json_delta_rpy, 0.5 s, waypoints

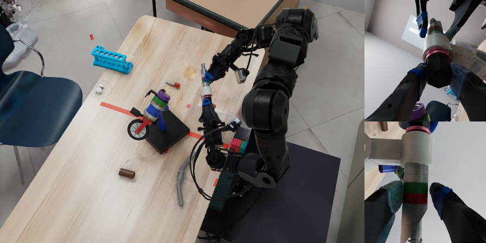R 224 -70 228, 33 91 -23, -18 30 94, 27. L 196 -9 205, 47 -83 31, -14 -42 -90, 21. Camera -20 739 1240, 21 -52 -83, -93 -38 0

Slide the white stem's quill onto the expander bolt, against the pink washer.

{"right": {"position": {"x": -5.3, "y": 2.4, "z": -3.2}, "rotation": {"roll": -0.2, "pitch": 0.8, "yaw": 0.6}, "grip": 0.46}, "left": {"position": {"x": -0.1, "y": -2.1, "z": 1.1}, "rotation": {"roll": -0.3, "pitch": -0.2, "yaw": -0.5}, "grip": 0.00}}
